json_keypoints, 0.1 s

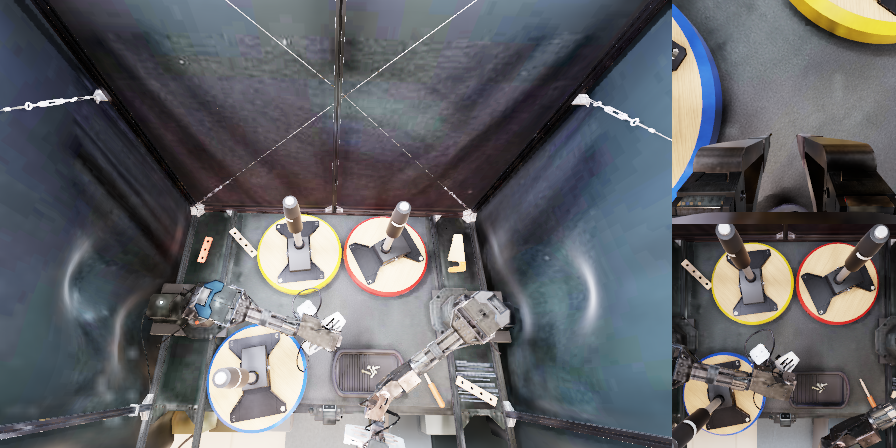R -441 -92 238, -89 20 -41, -22 -98 0, 19. L -74 43 110, 26 19 -95, 67 -74 3, 19. Camera -217 9 1240, 43 -1 -90, 2 -100 2
{"right": {"points": [-334.2, -115.3, 287.3, -436.7, -72.4, 237.8, -445.2, -110.8, 237.8]}, "left": {"points": [-105.0, 19.8, 223.7, -61.0, 28.7, 110.7, -87.5, 57.7, 109.5]}}

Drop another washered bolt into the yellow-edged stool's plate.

{"right": {"points": [-344.1, -132.5, 292.2, -448.0, -93.1, 243.1, -455.1, -131.3, 242.8]}, "left": {"points": [-114.2, -3.5, 227.0, -82.1, -2.2, 110.1, -104.8, 23.2, 109.1]}}
